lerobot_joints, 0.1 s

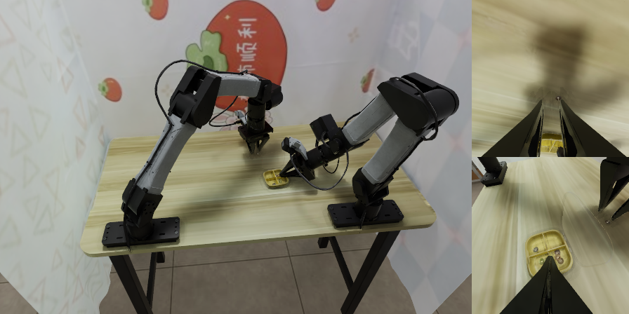R joints 23 78 13 8 -44 -42, 168 -113 27, 10 79 -60, 98 -17 -6, 0. L joints -49 136 113 -67 0 -69, 299 -38 27, 0 0 -100, 34 -94 0, 26. Camera -529 105 724, 75 -7 -66, -10 -100 0
{"right_j1.pos": 22.9, "right_j2.pos": 77.6, "right_j3.pos": 13.4, "right_j4.pos": 7.7, "right_j5.pos": -43.7, "right_j6.pos": -41.8, "right_grip.pos": 0, "left_j1.pos": -49.4, "left_j2.pos": 136.0, "left_j3.pos": 113.1, "left_j4.pos": -67.1, "left_j5.pos": -0.3, "left_j6.pos": -69.5, "left_grip.pos": 27}

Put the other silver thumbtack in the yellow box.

{"right_j1.pos": 22.8, "right_j2.pos": 77.7, "right_j3.pos": 12.8, "right_j4.pos": 7.6, "right_j5.pos": -42.2, "right_j6.pos": -41.9, "right_grip.pos": 0, "left_j1.pos": -49.5, "left_j2.pos": 135.9, "left_j3.pos": 114.3, "left_j4.pos": -67.2, "left_j5.pos": 0.4, "left_j6.pos": -69.6, "left_grip.pos": 27}
